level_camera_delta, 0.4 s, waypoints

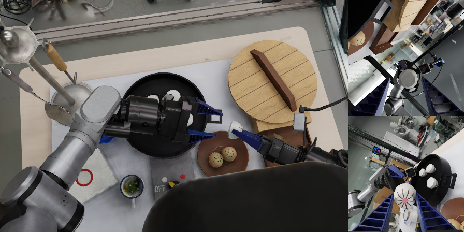R 157 754 172, -85 9 53, 29 90 32, 44. L 107 769 191, 97 25 -4, 20 -69 70, 62. Camera 967, 0 96 27, 100 0 0

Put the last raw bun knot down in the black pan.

R501500500500500500456 L504496495489494494501
